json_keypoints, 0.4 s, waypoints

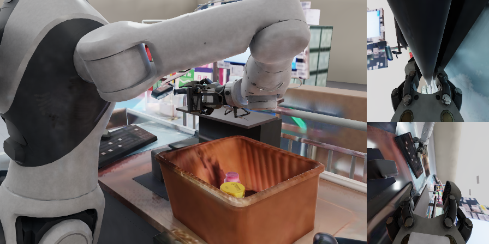R 367 -59 287, -18 96 -20, 15 22 96, 75. L 326 406 45, 54 -81 -22, -6 22 -97, 25. Camera -317 -750 483, 66 70 -27, 72 -69 -1
{"right": {"points": [388.7, -174.5, 311.1, 360.1, -69.4, 241.9, 374.3, -48.2, 333.0]}, "left": {"points": [261.1, 503.9, 71.5, 324.2, 411.1, 23.1, 327.0, 401.1, 67.4]}}

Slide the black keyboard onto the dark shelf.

{"right": {"points": [416.7, -160.9, 319.0, 388.9, -55.6, 249.9, 388.8, -37.2, 342.6]}, "left": {"points": [261.1, 503.8, 71.5, 325.0, 408.3, 35.5, 326.2, 403.9, 55.0]}}
